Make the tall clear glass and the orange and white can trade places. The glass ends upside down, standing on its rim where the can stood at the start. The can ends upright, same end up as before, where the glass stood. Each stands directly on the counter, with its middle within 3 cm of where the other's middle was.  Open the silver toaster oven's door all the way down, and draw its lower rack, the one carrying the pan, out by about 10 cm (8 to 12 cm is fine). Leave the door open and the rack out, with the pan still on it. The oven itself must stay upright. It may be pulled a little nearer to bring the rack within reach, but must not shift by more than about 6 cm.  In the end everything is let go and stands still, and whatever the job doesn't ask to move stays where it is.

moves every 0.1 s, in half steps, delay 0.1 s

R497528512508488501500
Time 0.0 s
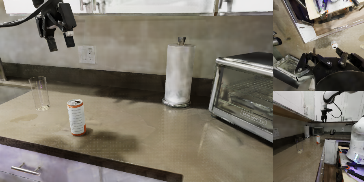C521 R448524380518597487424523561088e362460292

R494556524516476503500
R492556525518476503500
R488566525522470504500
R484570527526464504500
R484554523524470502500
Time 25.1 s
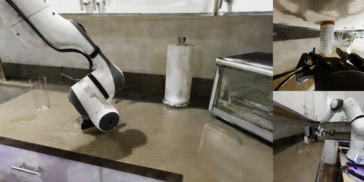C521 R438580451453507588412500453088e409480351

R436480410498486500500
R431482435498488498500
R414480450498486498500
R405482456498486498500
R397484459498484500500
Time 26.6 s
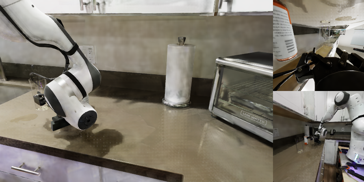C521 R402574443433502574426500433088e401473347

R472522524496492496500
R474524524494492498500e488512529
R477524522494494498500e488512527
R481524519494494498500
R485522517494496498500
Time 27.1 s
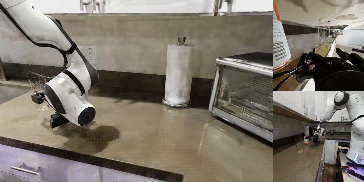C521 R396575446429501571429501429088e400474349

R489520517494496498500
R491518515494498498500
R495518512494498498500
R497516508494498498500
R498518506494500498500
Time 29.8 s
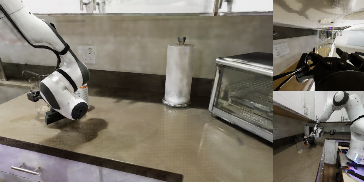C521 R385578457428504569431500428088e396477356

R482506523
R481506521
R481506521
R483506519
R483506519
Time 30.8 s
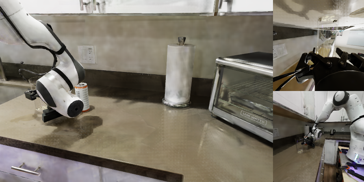C521 R380579462428504569431500428088e394478358

R498504506
R498504504
R498504504
R498502504
R500502502
hold
R504498498
R504498498
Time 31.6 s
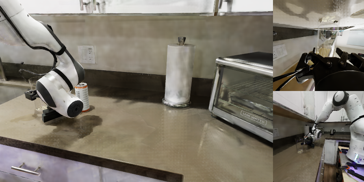C521 R380579463428503569431499428088e394479358

R504498498
hold
hold
hold
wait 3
R498498498500498498460
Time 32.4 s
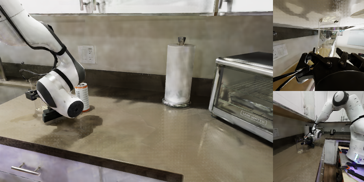C521 R380579463428503569431499428088e395479358

R498498498500498498460
R498498498500498498460
R498500498500498498460
R498500498500500498460
R498500498500500498460
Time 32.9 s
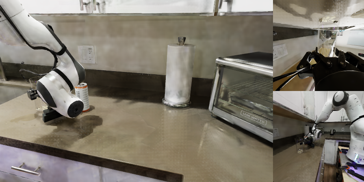C521 R380579463428503569431499428070e395479358

R498500498500500498460
hold
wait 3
R505456492489500511490
R513412485477500522490
R513414485444502554490
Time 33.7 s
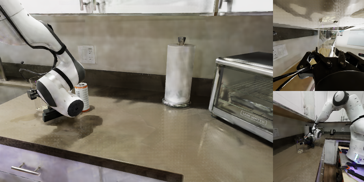C521 R381578463428505569431495428070e394477357

R513426485421504578490
R509450483433506569490
R503472486421506580490
R501484488412506590490
R501484492429506575490
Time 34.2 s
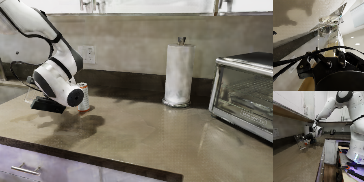C521 R382570462427506569441444442070e393473352

R502482494419506584490
R504480496412508590490
R504478498427506577490
R502476496419506584490
R502476496412508590490
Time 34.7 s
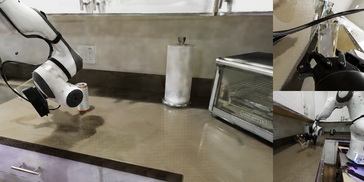C521 R382571462427506568477404484070e393473351

R502478496427506575490
R502478496419506584490
R502478494412506592490
R502478494427506577490
R524482476450510562490
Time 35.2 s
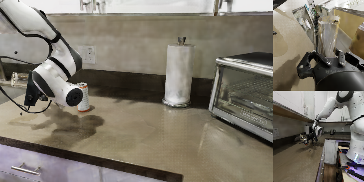C521 R382571462428506569524409533070e393473351

R547486457469516546490
R560490444479520542490
R570486433483522541490
R573480431487524543490
R570474435489524543490
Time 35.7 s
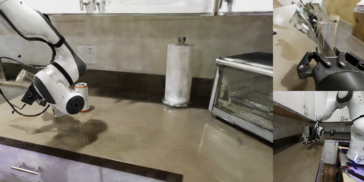C521 R390575455433506574546425548070e396472348

R572472437491526543490
R572470437491526543490
R570470441493526543490
R572470439493526543490
R574470439493528543490
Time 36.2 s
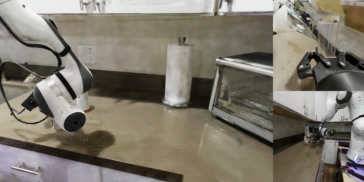C521 R403578443443503582563439547070e399471344

R572470443495528540490
R574470441495528542490
R576470441495528542490
R574470443495528540490
R576470441495528540490
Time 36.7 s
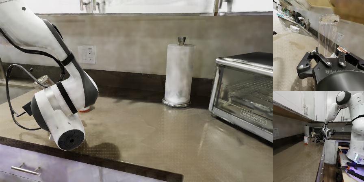C521 R416580431455503589579455541070e402470340

R578470439497528540490
R574468441497528540490
R574472439497528540490
R574474437497526540490
R566474443498524536490
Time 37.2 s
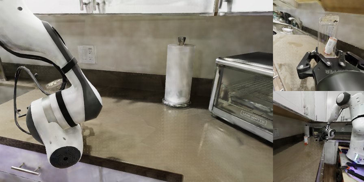C521 R429582420469504595591473531070e405469336

R559488450500522536490
R547498459500518534490
R538504467502514532490
R529512478504510528490
R521516489506508524490
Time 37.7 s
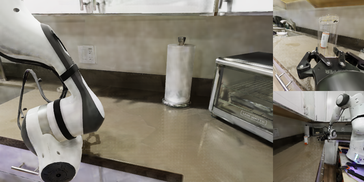C521 R438585412479507598597488522070e407470334

R516514495507506522490
R516510501509504519490e539528515
R520506503509504517490e537526514
R522502504511506517490
R522500504511504517490
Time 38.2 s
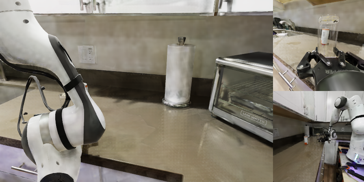C521 R438592410480508598598494521070e412473336

R519500507511504517490
R519496507511504515490
R519492507509504513490
R517492507509504511490
R516492505507504512490
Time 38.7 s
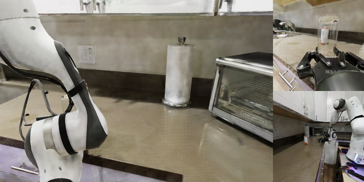C521 R439593410480506598598496521070e414475337

R516492505507504512490
R516492505507504512490
R514492505509504509490
R510492503507504508490
R508494503504504504490
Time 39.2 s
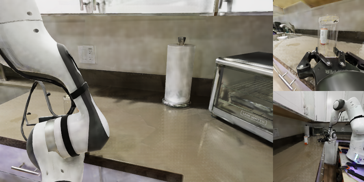C521 R440593410480503598598500520070e415476338

R504494504
R500492502
R498494502
R498494500
R498496500
R498496498
R498496498
R498496498
R498496498
R498496498
R498496498
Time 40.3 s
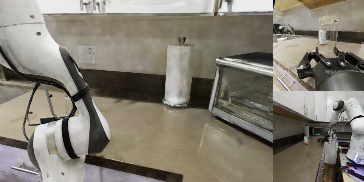C521 R441592411482502598598501518070e416477338

hold
R496500498
R496502498
hold
hold
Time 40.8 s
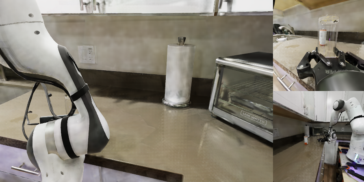C521 R441592411482502598598501518070e416476338

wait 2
R502506500
R502510500
R502514500
R502518500
R502522500
R502526500
R502530500
R502532500
R502534502
R504534502
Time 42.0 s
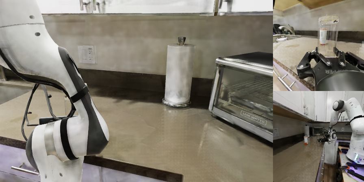C521 R440593410482502598598502518070e416477338

R504534504
R504538504
R504542504
R500500500500500500490
hold
hold
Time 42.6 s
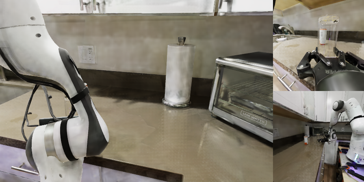C521 R440593410482502598598501518070e416477339

hold
R500500500500500500518
R500500500500500500518
R500500500500500500518
R500502500500500500512
R498506498
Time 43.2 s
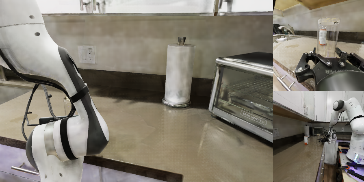C521 R441592411482501598598500518088e416476338

R498510498
R498510498
R500510498
R502508500
R502508500
R502508500
R502508500
R507470480
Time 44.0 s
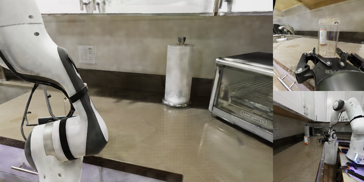C521 R440592410482502598598501518088e415476338

R509432461498500500500
R511396451492498497500
R504368448486496495500
R497354460475494492500
R488350473467492488500
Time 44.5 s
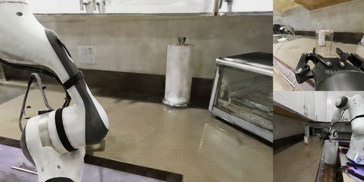C521 R444583405482506598598502518088e408469330

R479360491461492485500
R474374506457492483500
R468406528455490483500
R467434546455490483500
R470470564453490483500
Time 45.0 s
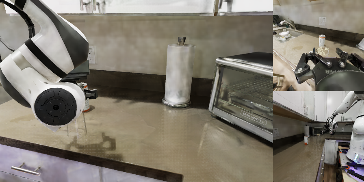C521 R444562406478532592597499523088e381458308

R479496580453488483500
R488506565465490488500
R495514571465490488500
R501522576463492486500
R504522566467492488500
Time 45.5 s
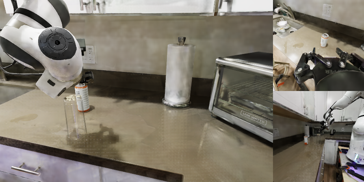C521 R439560418477555581596498528088e375458307

R501522580465492488500
R502524586461492489500
R505520574467492490500
R505518578469492488500
R507518574471492488500
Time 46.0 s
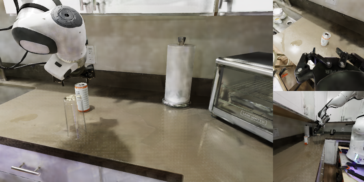C521 R437563430478572566594499533088e379459315

R509518570471494488500
R508514558479496491500
R508512552481496493500
R507510544483496493500
R507508540483496493500
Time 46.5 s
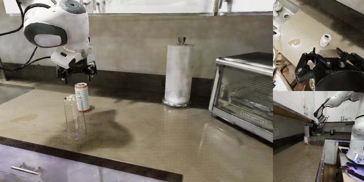C521 R437565440480582554593500536088e383460323

R505506538485496493500
R502506536488494495500
R502506532490494495500
R502506530490494497500
R502504528488494497500
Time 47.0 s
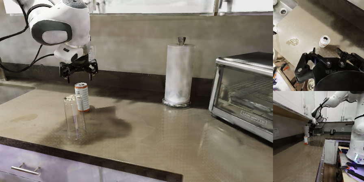C521 R438566445482586547593499537088e385461328

R499504522490496497500
R497502516492496499500
R497500510494496500500
R498500506496496500500
R498500504496494500500
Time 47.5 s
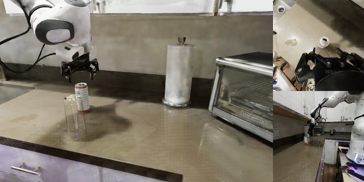C521 R438567447483588545593499537088e386462330

R496500504496494500500
R496500504
R498500504
hold
hold
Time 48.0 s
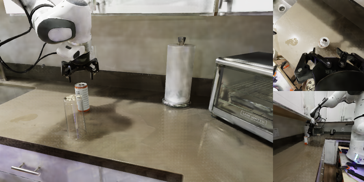C521 R438567448482588543592500539088e387462330

hold
hold
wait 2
R495526512
R492550523
R492550525
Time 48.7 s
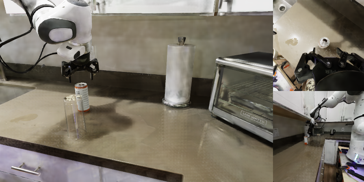C521 R437568448481589543592501539088e388463331

R494556532
R498552536
R499548538506504498500
R500534532506504498500
R502528530508504497500
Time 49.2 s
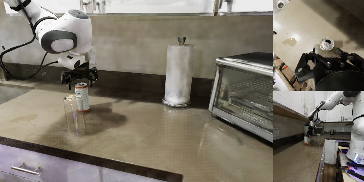C521 R435578451480589540592502540088e390465337

R502522526508504497500
R502520524508504497500
R502520524508502497500
R501520522508502497500
R503518522508502497500
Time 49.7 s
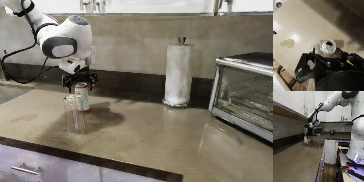C521 R434582454481589540592502539088e392467340

R503518522508502497500
R505516520508500497500
R505510518508500495500
R507506514508500495500
R507502512508500495500
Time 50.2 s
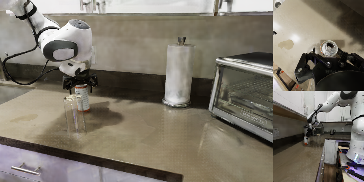C521 R433585455480589540592503539088e393468342

R507500510508500495500
R507500510508500495500
R507500510508500495500
R503502508506500498500
R500504502
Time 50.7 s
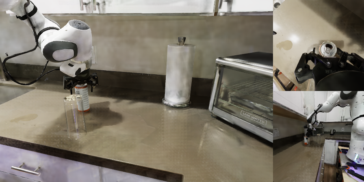C521 R434585457481589542592501539088e393468343

hold
hold
R500500496
R498500496
R498500496
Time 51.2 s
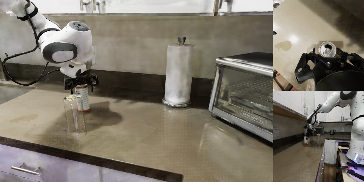C521 R434585457482588543592500539088e393469343

R498498496
hold
hold
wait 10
R500502500500500500460
R500502500500500500460
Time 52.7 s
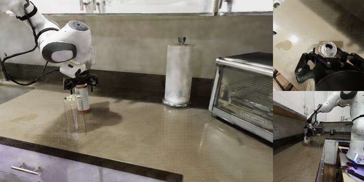C521 R434585457482588543592500539087e393468343

R500502500500500500460
R500500500500500500460
R502500502500500500460
R500500502500500500460
R500500502500500500460
